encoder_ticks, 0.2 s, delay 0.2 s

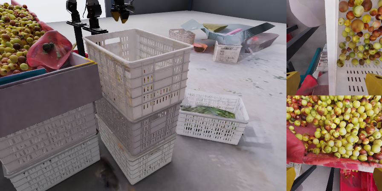R joints -12 76 97 -84 -7 -12, 269 -172 427, 47 2 -88, 4 -100 -1, 94. L joints 108 80 54 -65 1 -64, -65 342 203, 1 -1 -100, 14 99 -1, 75. Camera 658 1315 405, -59 -61 -53, -73 69 2
1912,2911,3150,1091,1971,1910,94,3277,2959,2657,1314,2058,1318,75

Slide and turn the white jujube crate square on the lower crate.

done
